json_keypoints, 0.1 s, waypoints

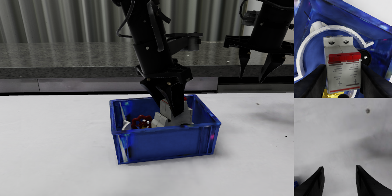R 452 -263 113, 33 0 -94, -31 -94 -11, 35. L 362 -68 81, 1 -31 -95, -86 -49 15, 38. Camera -11 -19 252, 92 -1 -38, -1 -100 -1
{"right": {"points": [412.4, -262.9, 226.5, 460.9, -236.7, 116.5, 443.9, -288.3, 110.3]}, "left": {"points": [361.0, -30.6, 195.3, 337.5, -82.1, 85.7, 387.1, -54.0, 77.0]}}

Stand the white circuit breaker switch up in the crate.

{"right": {"points": [411.7, -263.3, 226.3, 460.7, -237.4, 116.4, 443.7, -288.6, 110.2]}, "left": {"points": [364.2, -31.2, 182.7, 353.4, -73.0, 70.3, 370.5, -63.4, 66.8]}}
